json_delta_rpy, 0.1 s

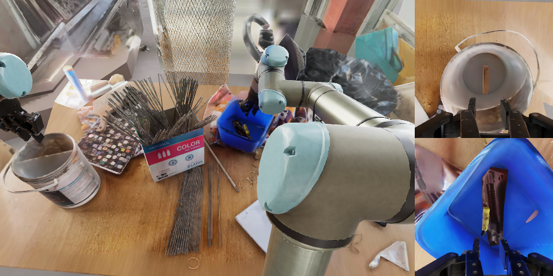R 728 -171 149, 24 8 -97, -33 94 0, 29. L 420 496 302, 0 1 -100, 0 100 1, 35. Camera 54 -40 789, 63 5 -77, 7 -100 0

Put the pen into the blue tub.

{"right": {"position": {"x": -24.7, "y": -11.5, "z": 2.7}, "rotation": {"roll": -0.3, "pitch": 1.4, "yaw": -1.4}, "grip": 0.32}, "left": {"grip": 0.41}}
